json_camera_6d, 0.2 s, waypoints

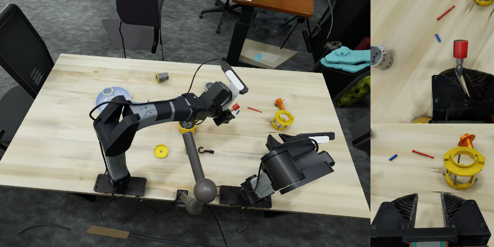R 394 51 875, -13 -62 77, 99 -7 12, 40. L 180 -49 839, 59 0 81, 47 81 -34, 11. Camera 846, 2 -50 -87
{"right": {"position": [0.394, 0.051, 0.875], "rotation": [0.020, -0.780, -0.626, 0.991, -0.067, 0.115], "gripper": 0.040}, "left": {"position": [0.180, -0.049, 0.839], "rotation": [0.659, -0.583, -0.475, 0.470, 0.813, -0.345], "gripper": 0.011}}

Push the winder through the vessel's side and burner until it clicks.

{"right": {"position": [0.368, 0.029, 0.861], "rotation": [-0.004, -0.829, -0.559, 0.982, -0.108, 0.155], "gripper": 0.039}, "left": {"position": [0.158, -0.063, 0.826], "rotation": [0.652, -0.446, -0.613, 0.397, 0.890, -0.225], "gripper": 0.005}}
